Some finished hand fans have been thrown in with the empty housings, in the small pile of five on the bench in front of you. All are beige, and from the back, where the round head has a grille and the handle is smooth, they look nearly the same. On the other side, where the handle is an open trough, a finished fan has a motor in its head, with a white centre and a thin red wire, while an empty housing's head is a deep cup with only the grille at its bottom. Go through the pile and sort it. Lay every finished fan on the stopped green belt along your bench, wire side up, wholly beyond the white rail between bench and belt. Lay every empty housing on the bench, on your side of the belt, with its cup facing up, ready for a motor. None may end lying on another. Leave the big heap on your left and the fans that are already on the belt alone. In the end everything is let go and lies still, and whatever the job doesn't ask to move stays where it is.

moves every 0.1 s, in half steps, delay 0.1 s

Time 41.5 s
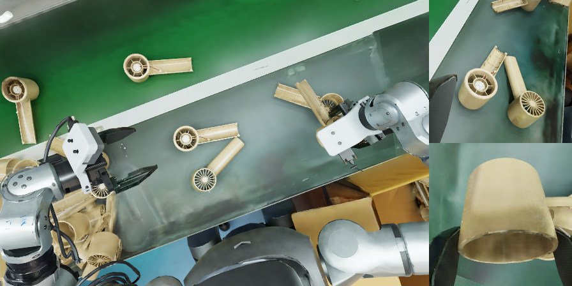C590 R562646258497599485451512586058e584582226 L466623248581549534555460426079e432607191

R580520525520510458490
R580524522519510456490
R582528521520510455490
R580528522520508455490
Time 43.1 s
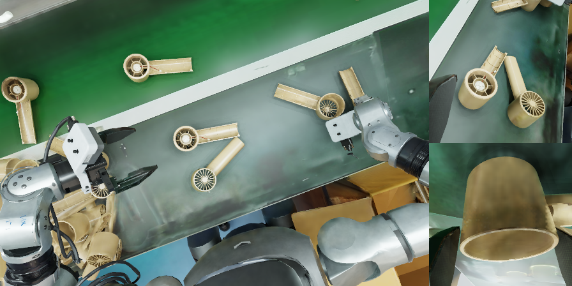C590 R588664266547588507467510594069e584592234 L466623248581549534555460426079e432607191

R513502497
R509492495
R505480496
R492452496
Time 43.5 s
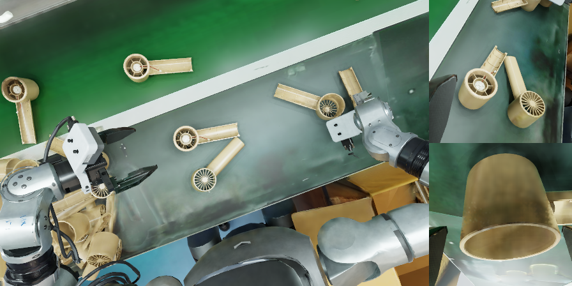C590 R589663266547588507467510594079e584591234 L466623248581549534555460426079e432607191

R479430496
R457440489495496507500
R437464477490494516500
R436484475487494519500
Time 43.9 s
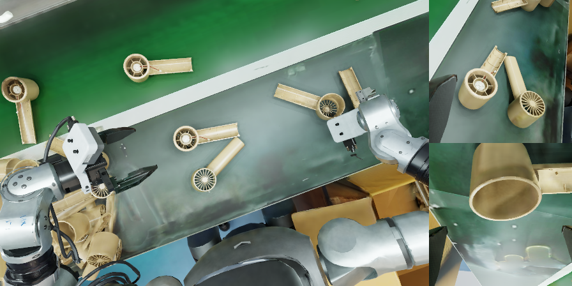C590 R583653266545589508466509593079e584587231 L466623248581549534555460426079e432607191

R434494473485494520500
R430500472484492521500
R432506470485492523500
R432506470485492523500
